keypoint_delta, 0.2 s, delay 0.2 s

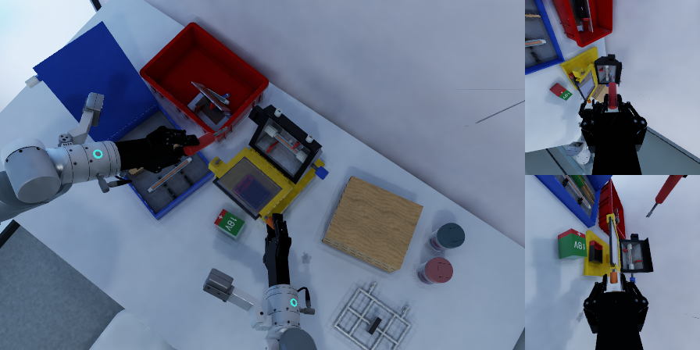R 24 927 179, -5 35 94, 30 -89 35, 31. L -127 785 292, 78 53 34, 38 -83 42, 20. Camera 1030, 0 96 29, 100 0 0

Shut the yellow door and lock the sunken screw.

R499501501508469511490525489 L500500500493516491508483508
